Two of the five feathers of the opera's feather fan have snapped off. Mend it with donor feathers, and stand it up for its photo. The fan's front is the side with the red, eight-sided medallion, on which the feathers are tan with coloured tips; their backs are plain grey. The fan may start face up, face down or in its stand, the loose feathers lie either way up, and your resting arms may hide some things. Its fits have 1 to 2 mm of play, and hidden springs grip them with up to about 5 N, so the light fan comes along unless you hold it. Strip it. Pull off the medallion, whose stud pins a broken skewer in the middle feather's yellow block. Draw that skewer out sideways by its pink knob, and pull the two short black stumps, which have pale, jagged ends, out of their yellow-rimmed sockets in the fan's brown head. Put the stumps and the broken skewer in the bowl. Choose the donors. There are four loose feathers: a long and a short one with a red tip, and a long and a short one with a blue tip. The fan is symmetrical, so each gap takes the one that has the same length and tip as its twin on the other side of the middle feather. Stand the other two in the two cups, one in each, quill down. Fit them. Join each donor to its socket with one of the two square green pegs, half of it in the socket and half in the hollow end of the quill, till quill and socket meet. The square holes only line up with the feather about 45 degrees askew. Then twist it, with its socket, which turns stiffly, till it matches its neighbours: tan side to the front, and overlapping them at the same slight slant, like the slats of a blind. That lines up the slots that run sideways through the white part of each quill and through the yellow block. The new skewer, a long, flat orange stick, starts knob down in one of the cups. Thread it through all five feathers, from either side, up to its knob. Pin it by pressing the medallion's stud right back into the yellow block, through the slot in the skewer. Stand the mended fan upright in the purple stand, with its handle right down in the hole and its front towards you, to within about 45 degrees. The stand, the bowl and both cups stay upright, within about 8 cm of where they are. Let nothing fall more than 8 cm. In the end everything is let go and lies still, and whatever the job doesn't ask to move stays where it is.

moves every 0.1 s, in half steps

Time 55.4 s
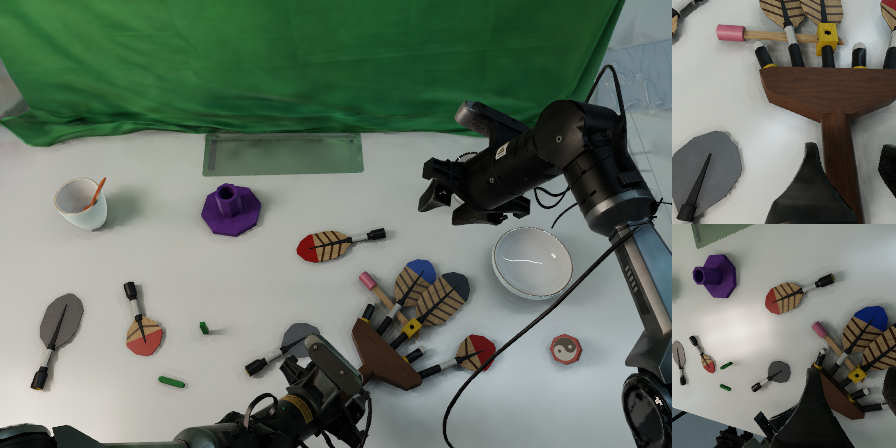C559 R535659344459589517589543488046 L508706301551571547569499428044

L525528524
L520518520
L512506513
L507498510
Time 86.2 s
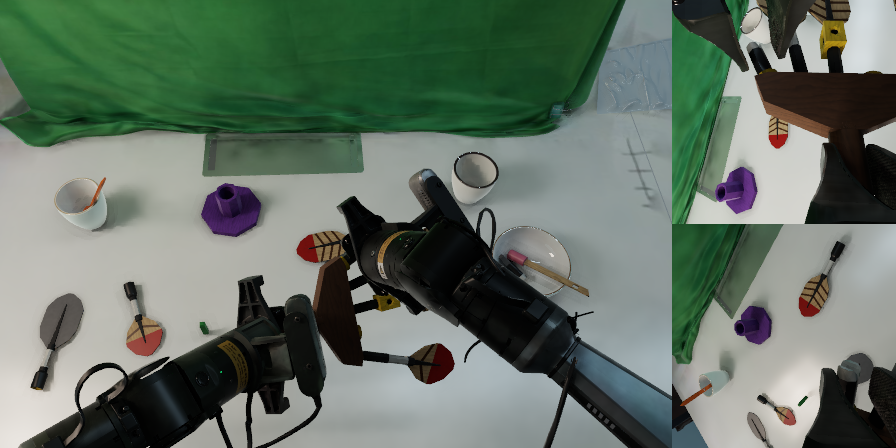C559 R509655327476584549557553438027 L492662306547568557521554418022

R494506505
R496500501
R496498498
R496498498
R496498498
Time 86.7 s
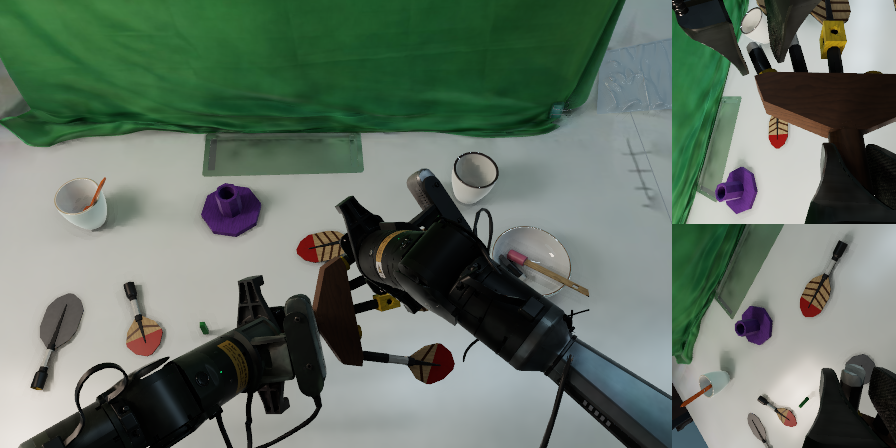C559 R509656327476583549557554438027 L492662306547568557521554418022

hold
R497498500501500502473
R497498500501500502473
R499498498501500502487
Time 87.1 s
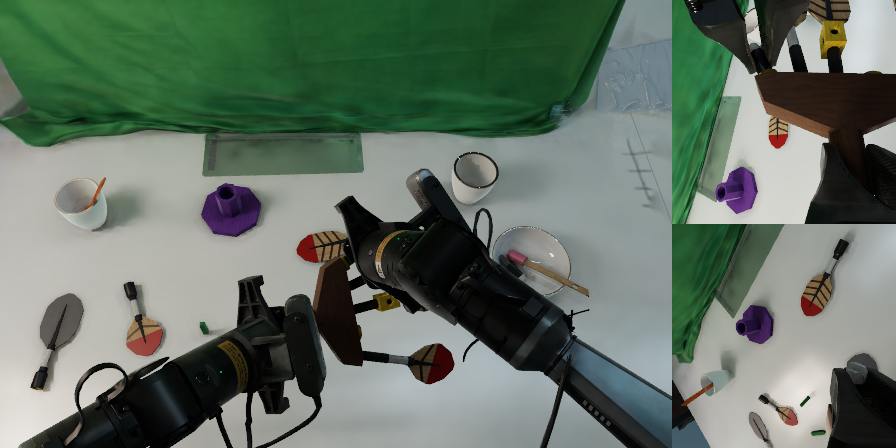C559 R509656327475583549557554438012 L492662306547568557521554418022

R499500498500500500489
R499500498500500500489
R502500499500500500489
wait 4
R504500502
R509498506
R514498509
R519496513
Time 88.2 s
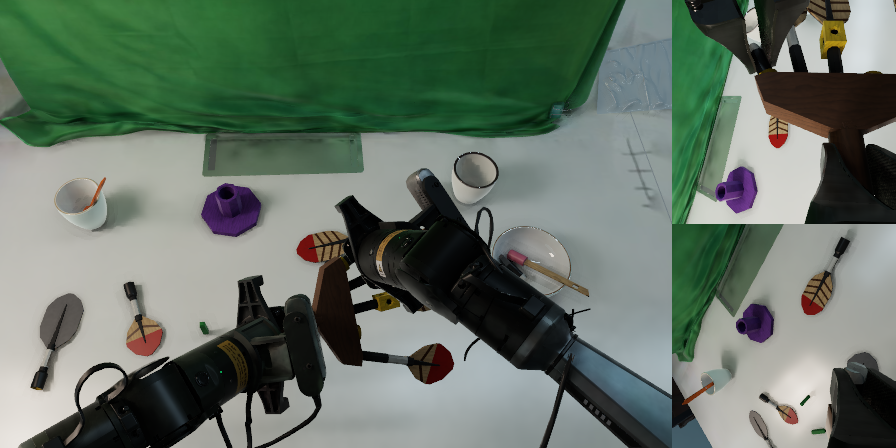C559 R509656327474583549557554438012 L492662306546568557521554418022

R519496513
R523496515
R525496517
R525496517
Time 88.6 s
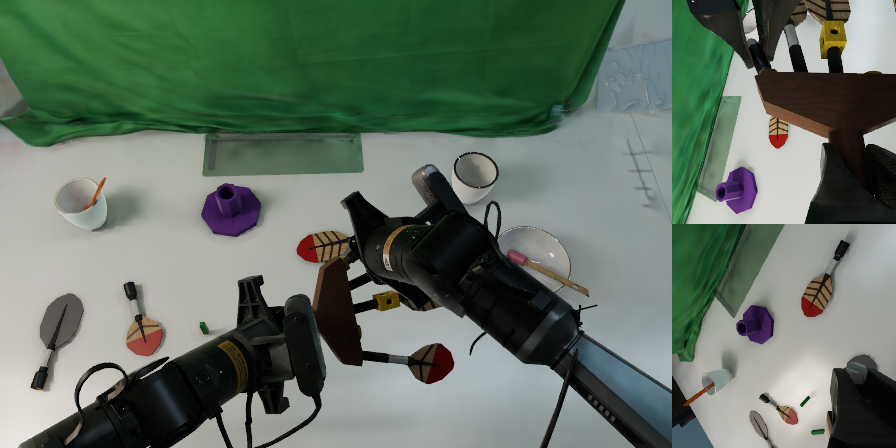C559 R510656329473583549557554438012 L492662306547568557521554418022

R525496517
R525496517
R518496511
R511494505
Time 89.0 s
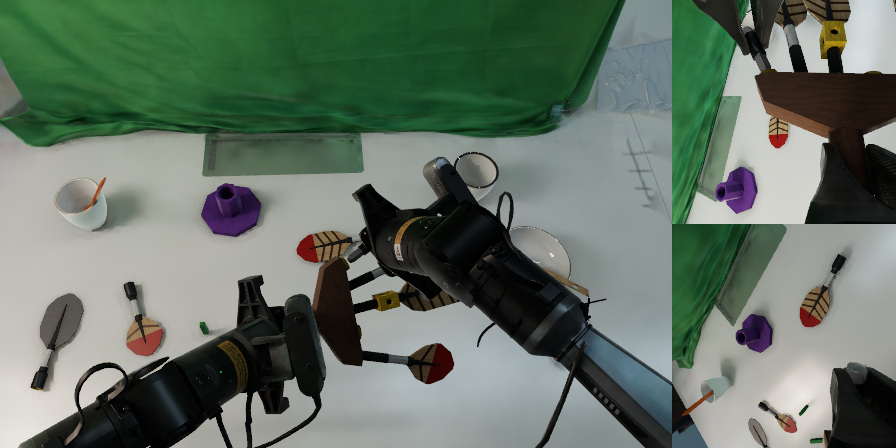C559 R514656331475583549557554438012 L492662306547568557521554418022

R507494502
R504494502
R504494502
R503494500
R503494500
R503494500
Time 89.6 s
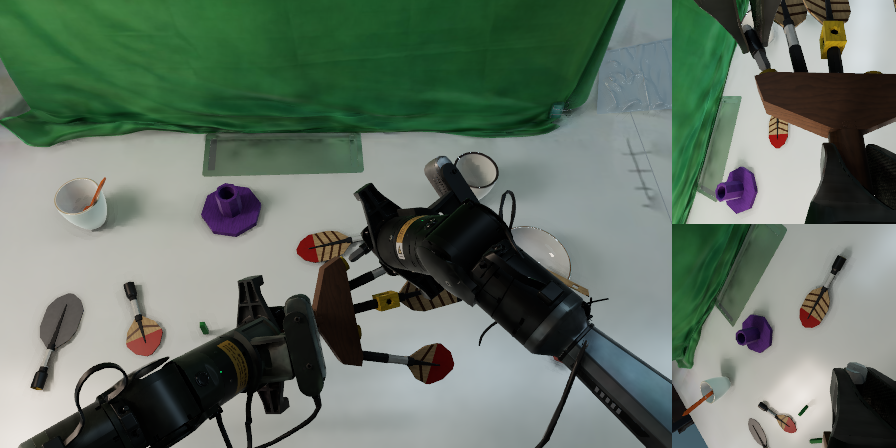C559 R514656331475583549557554438012 L492662306547568557521554418022

R503496500
hold
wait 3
R508490501
R517482500
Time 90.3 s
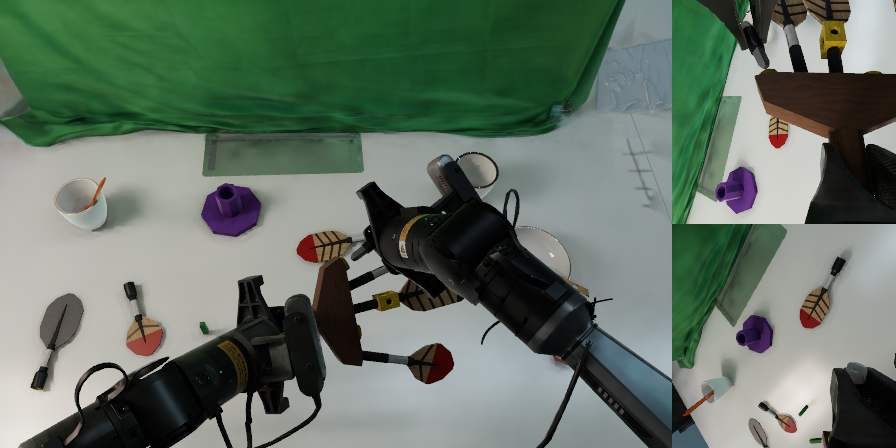C559 R515655331475583549557554438012 L492662306547568557521554418022

R525458487
R529438472502500499490
R562436497507488482490
R596444529512476466490
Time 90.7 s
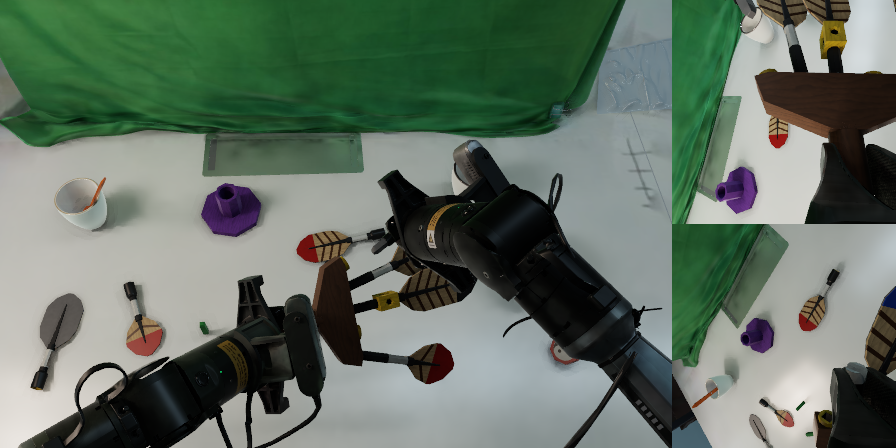C559 R522645330477583550561553441012 L492662306547568557521554418022

R622470554512464449490
R633492563509458441490
R629530564500452436490
R621564567490450433490
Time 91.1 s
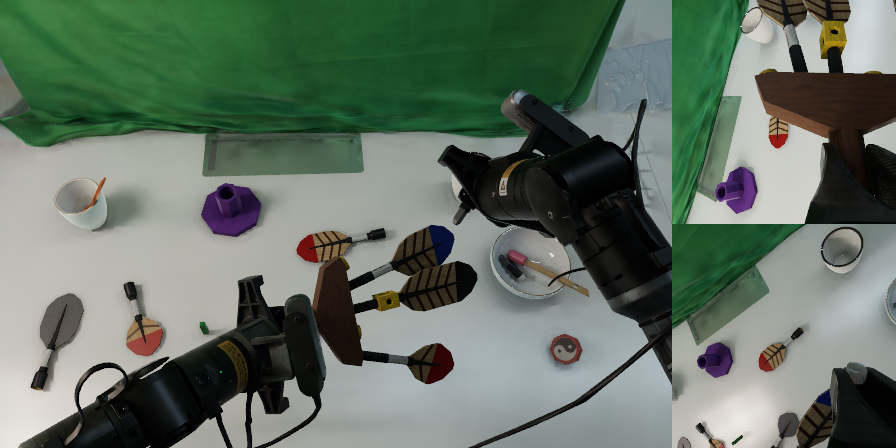C559 R545644340492586551586532460012 L492662306547568557521554418022

R614592560479448431490
R609604554475446432490
R601618543469444434490
R592630534463442436490
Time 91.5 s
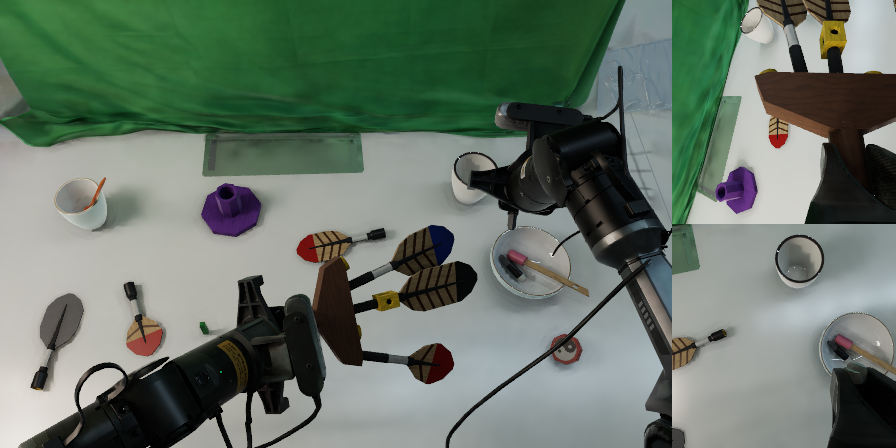C559 R562660348511592538599494488012 L492662306547568557521554418022

R575646522456440440490
R565652514453438443490
R552650507457444455490
R542646504463452463490
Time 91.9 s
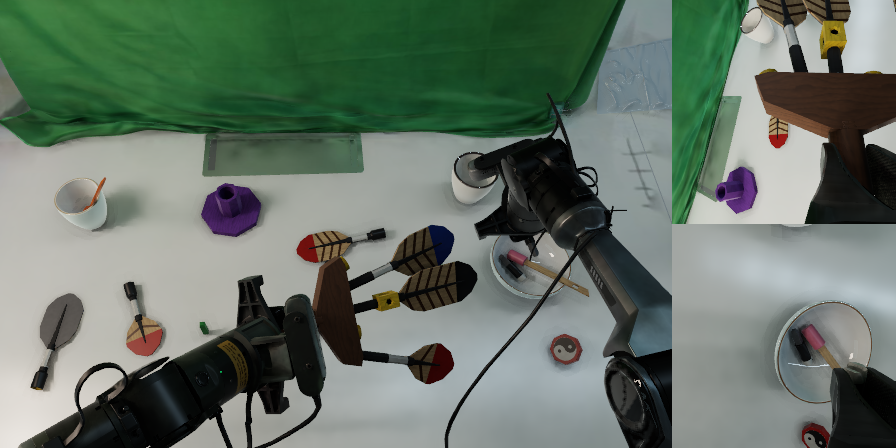C559 R572684350528594520591468525012 L492662306547568557521554418022

R525622504479470478490
R514602505492486489490
R505576506499494496490
R502560506
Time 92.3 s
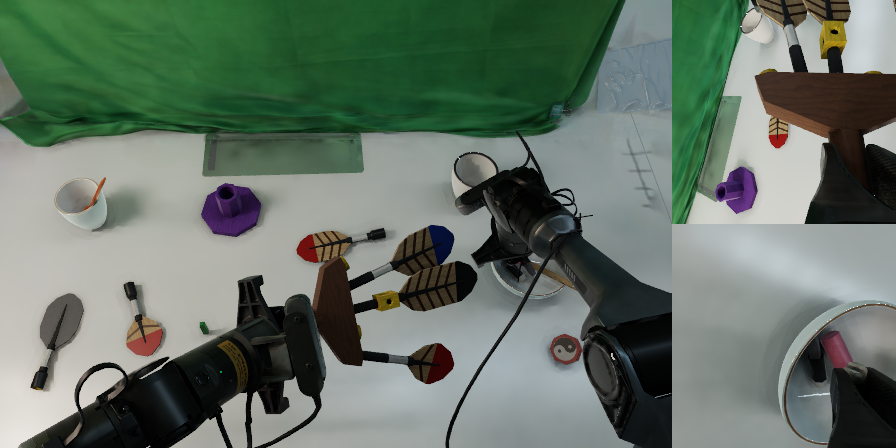C559 R574700350532593516586464537012 L492662306547568557521554418022

R501538504
R501524502
R501514502
R503512500
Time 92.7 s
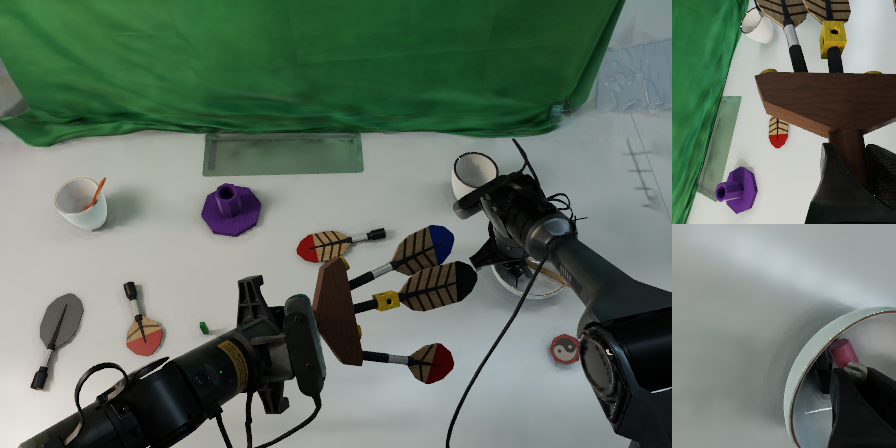C559 R574702350532593517586464537012 L492662306547568557521554418022

R502512499
R502512499
R502510499
R500506500
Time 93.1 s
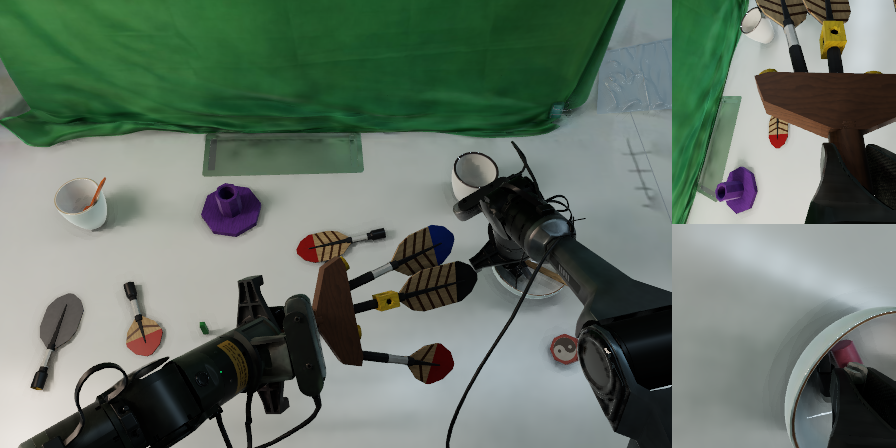C559 R575703350533593517586463537012 L492662306547568557521554418022

hold
hold
hold
hold
R498500501500500500516 L503512498498498497490
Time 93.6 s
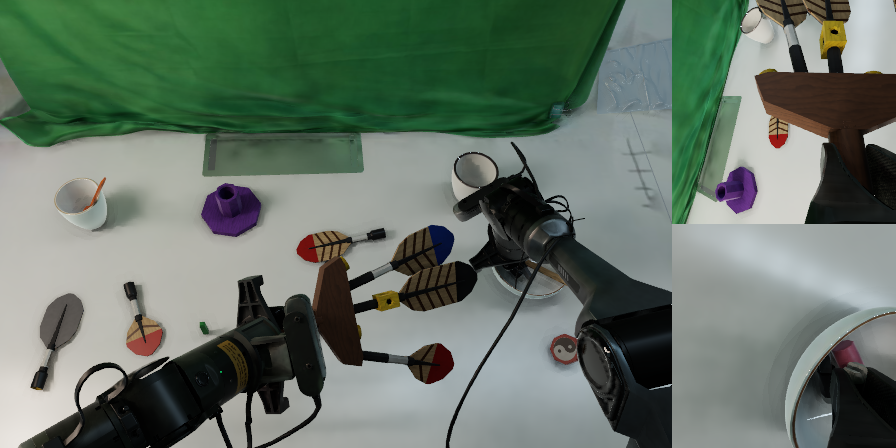C559 R575703350533593517586463537013 L492661306547568557521554418022

R498500501500500500516 L508526497495496494490
R498500501500500500512 L516554491489494488490
L523582483481494484490
R500484500 L540612473467490479490
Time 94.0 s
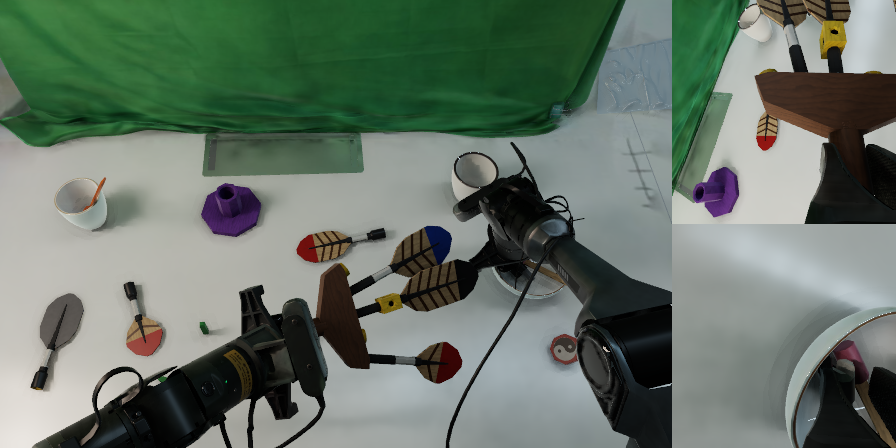C559 R575704350533593516586463536027 L494669305550567555530546417022

R500468500 L551630465457488475490
R500440500 L559638462449486471490
R500418497 L562640462446484467490
R499418496 L556628469453486470490
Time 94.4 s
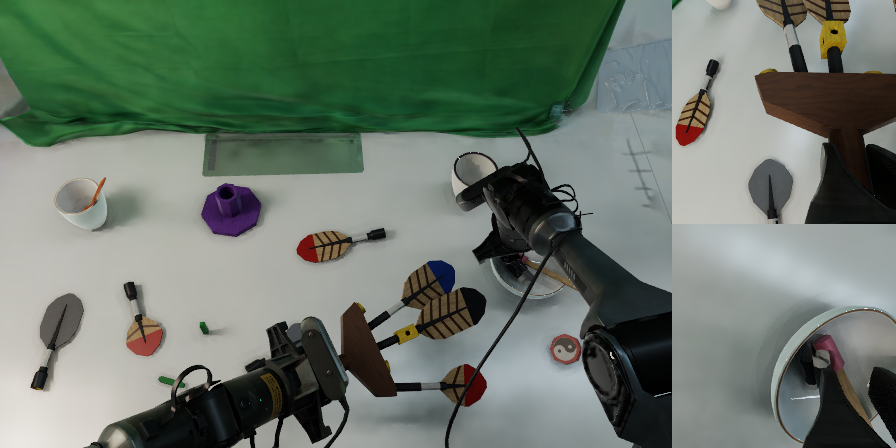C559 R575696351533593517585462536027 L503690301556571542543518411022

R498430494 L548618475460488472490
R500458493 L530594483474494482490
R500476493 L513574491487498492490
R498488494 L499556496496498498490
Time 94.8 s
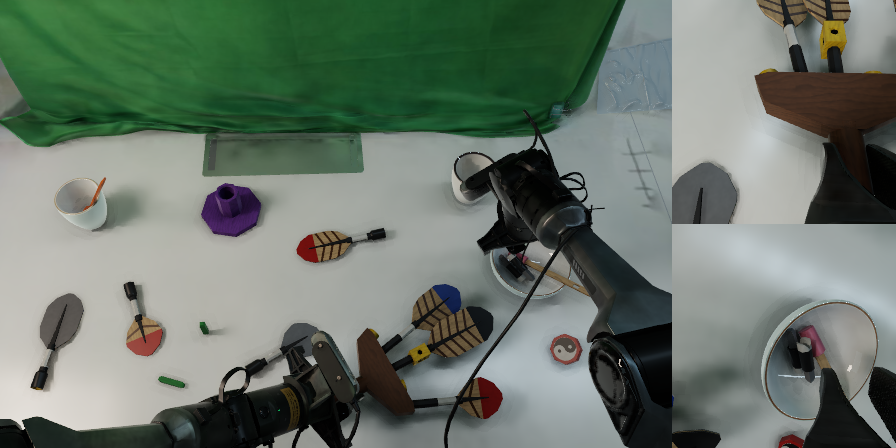C559 R575690351534593517585462536027 L509704298562570534547501412022

R499490496 L494548499
R498488497 L492536499
R498488497 L492524496
R499490496 L491516494
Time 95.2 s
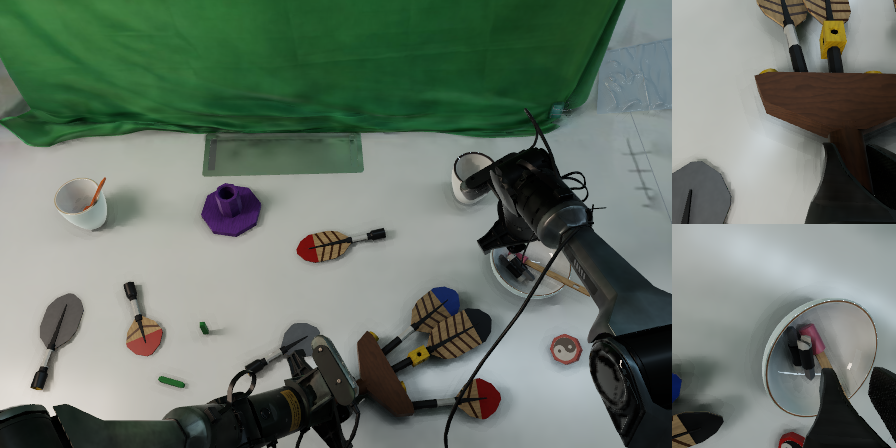C559 R575689351533593517585463536027 L509708298563570535547501412022

R500494497 L491516494
L489516495
L489516495
L492514496
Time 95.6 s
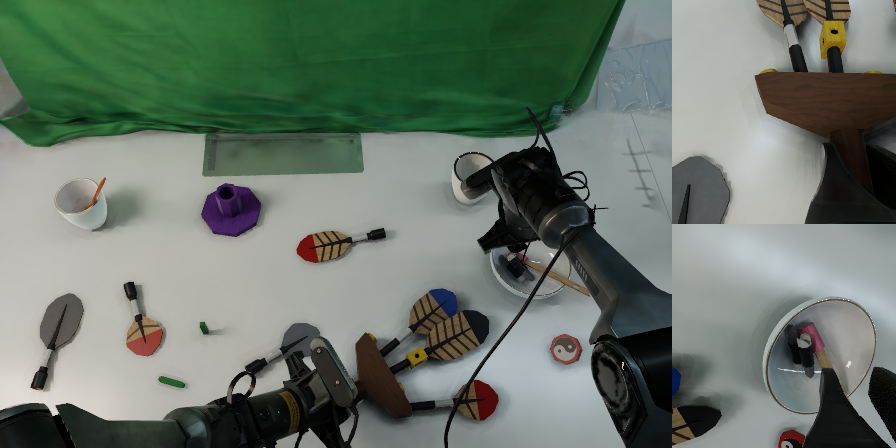C559 R575689350533593517586463536027 L508709298562570534547501412022

L495508496
hold
hold
hold
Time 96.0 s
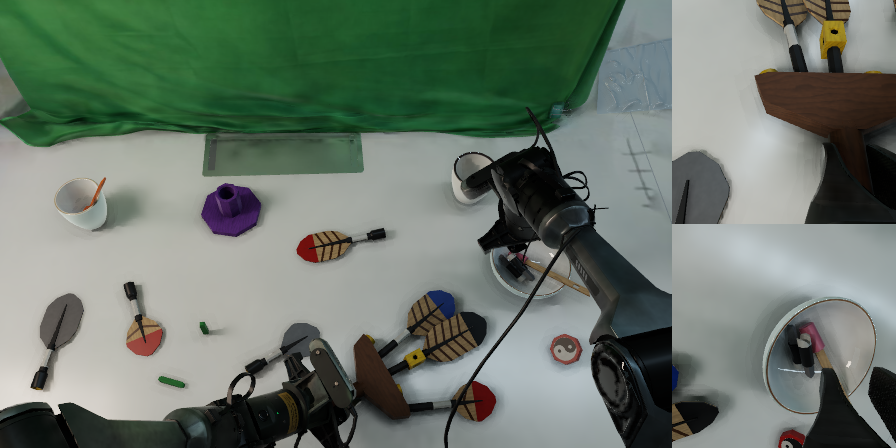C559 R575689350533593517586463536027 L508709298562571534548501412022

R486504498502508506500 L500500500498500501520
R469508495502514513500 L500502500498500501520
R435514486503528525500 L500502500498500501515
R406518480504538536500
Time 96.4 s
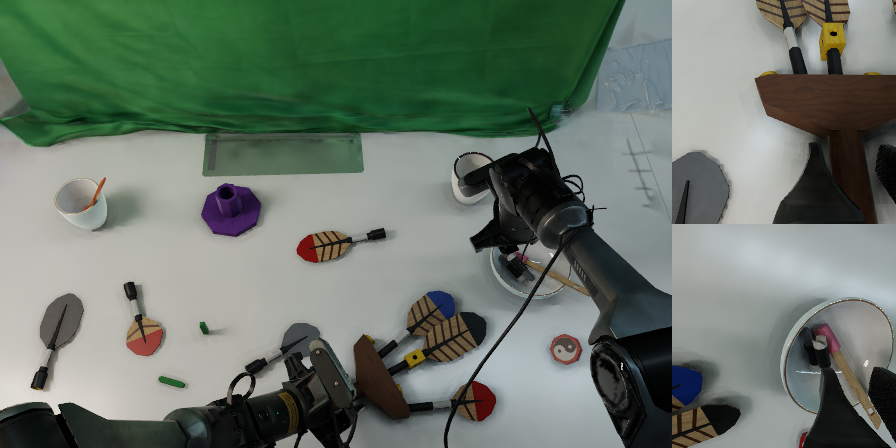C559 R570690349527595515592470527027 L508709298562570534548501412040

R372520470503552548500 L491492494
R351522463500562554500 L480482490
R341518453491568556500 L460464480
R338516448487572557500 L443454470
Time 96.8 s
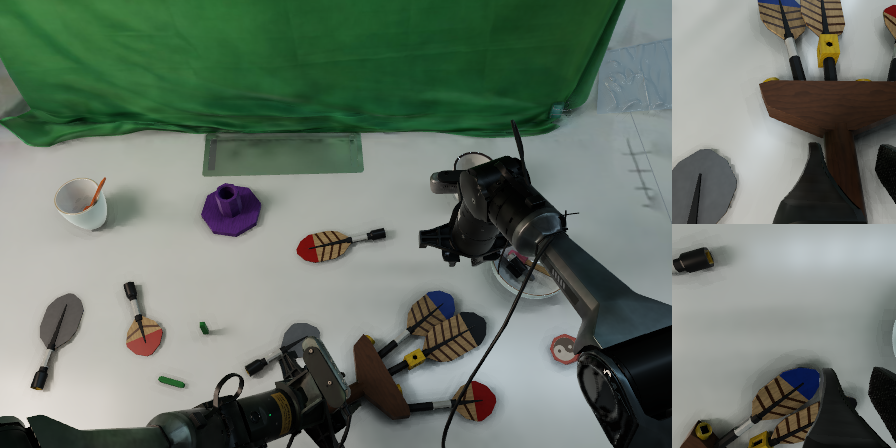C559 R547693342503600508600498494027 L505704296563569535548501412040

R338512445479574555500 L412466498493482515500
R339512442472576553500 L388482530491464524500
R340508441463578552500 L362494542484448532500
R341508438457578549500 L347498538479442535500
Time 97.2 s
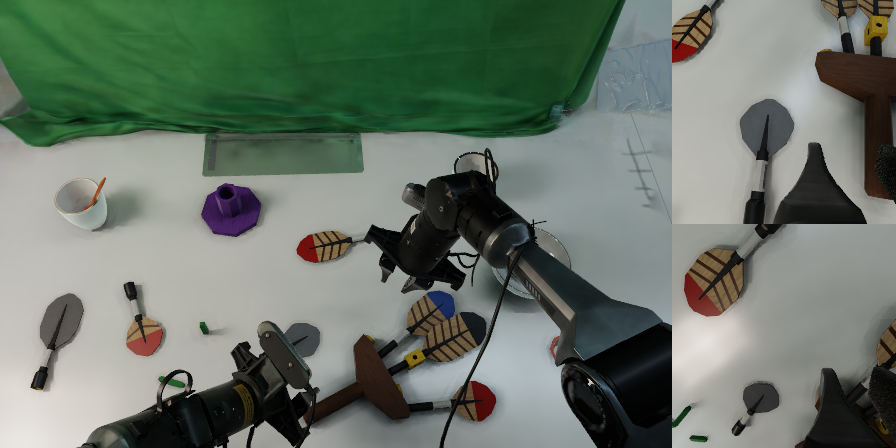C559 R521692333475597498585521451027 L488699301547577543564504423040

R339504447452576545500 L338498522470438534500
R338500455450576544500 L337494508464438532500
R335496472452572540500 L342492504461444528500
R333490486458568538500 L344490508460448527500
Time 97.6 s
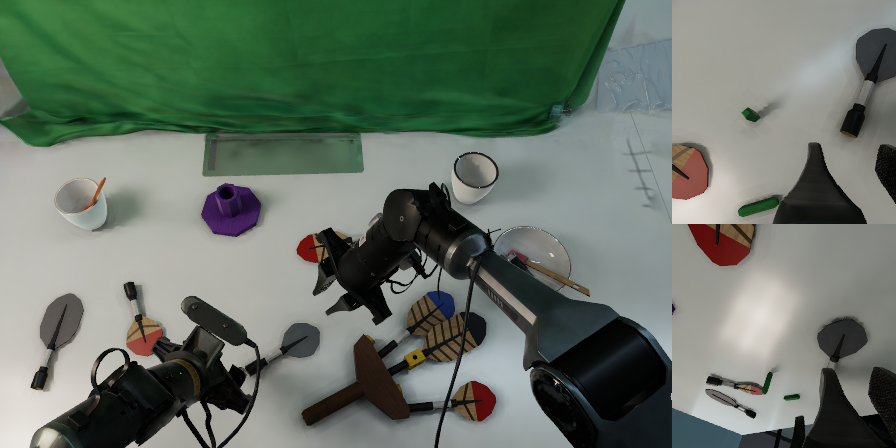C559 R498692326453588490556520420027 L464698304521589541585505447040

R332486491459564535500 L347488508461456524500
R332486491456562535500 L350486508461460521500
R351500490460552530500 L351482503459464515500
R370514489465542523500 L352484497458466511500
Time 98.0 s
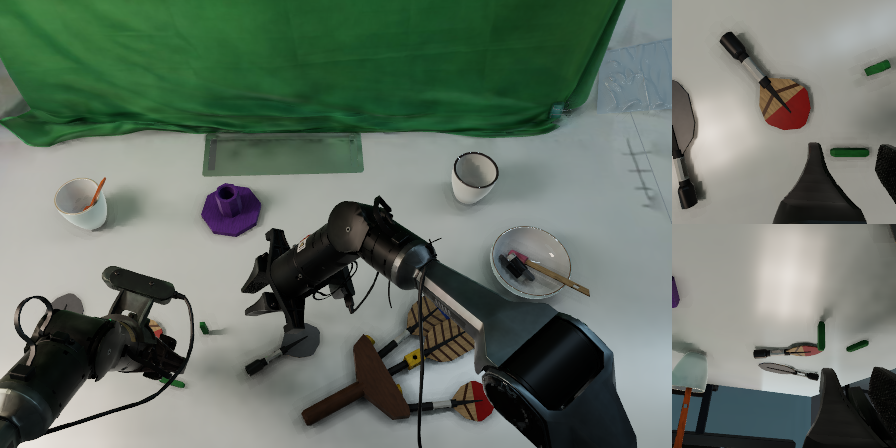C559 R469690323433574491520506402027 L435694308499597524596508473040

R410530492478526514500 L354484498460472507500
R439538495488514507500 L357484501462476503500
R469530498494506502500 L357486501467480499500
R484518502 L360488499470482497500
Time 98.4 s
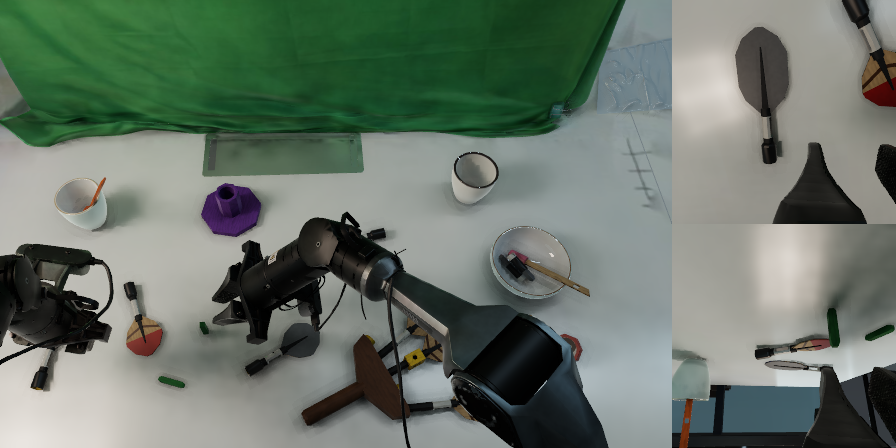C559 R460694322430571491513500401027 L409690311494600507599507487040

R490510500 L385508492474486495500
R493506500 L407524489477490492500
R493508500 L449540488482494493500
R494508502 L481544491485498493500
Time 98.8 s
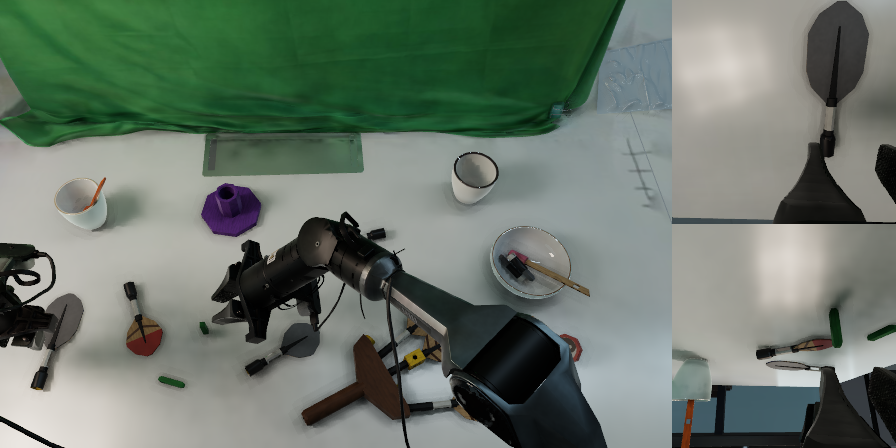C559 R460694323430571491512500401027 L394694311496600497600504494040

R496508501 L500532493491500494500
R496506498 L504518495495502496500
R496502498 L505510494
L506508491
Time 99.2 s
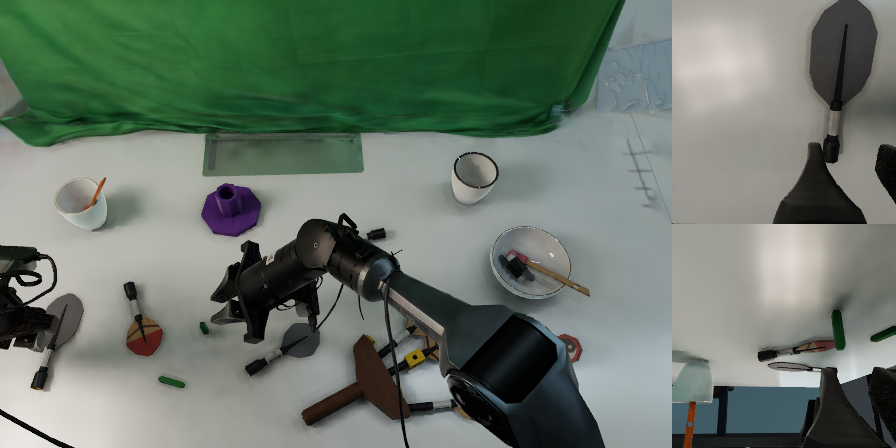C559 R459695323430571491511499401027 L394696311496600496600503494040

L507508490495500496500
L507508490495502496500
L508508491495502496500
L505506494
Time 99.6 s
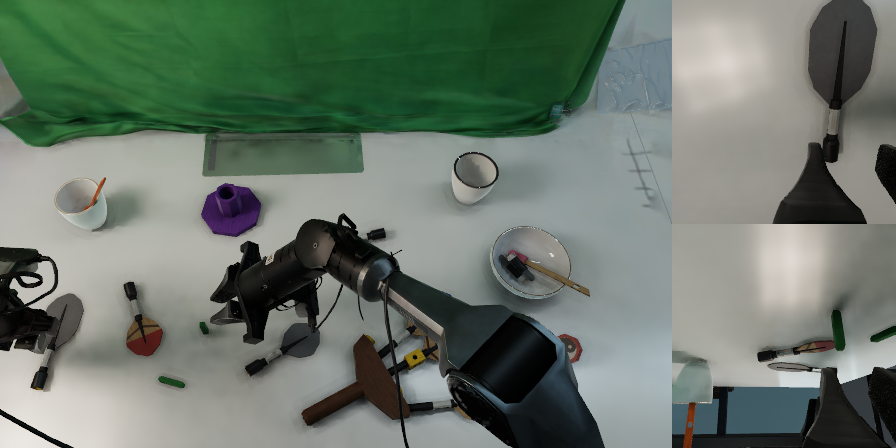C559 R459695323430571491511499401027 L394696310497600495600503493040

L504504495
L503502498
hold
hold
hold
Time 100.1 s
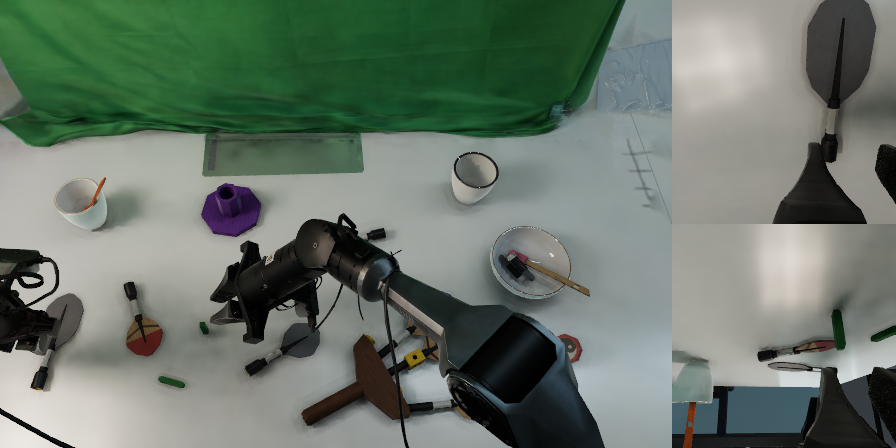C559 R459695323430571491511499401027 L394697310498600494600502493040

hold
hold
hold
R498508497502498499500 L500510500500498500487
R492516496502496499500 L500520503500498497487
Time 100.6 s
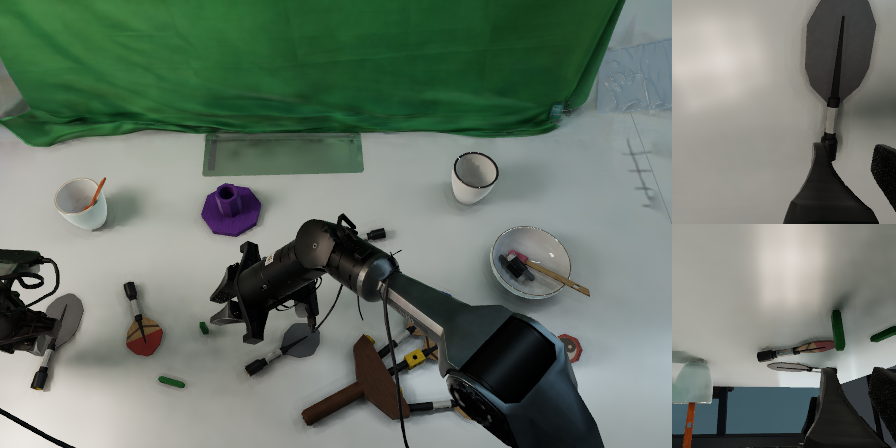C559 R459695322430571491512499401027 L395697310498600493600501493031

R484528492502492499500 L501540504501498494493
R478538491503488500500 L500554507503498490500
R474538492503490500500 L498560507505498494500
R470536492503494500500 L498560507
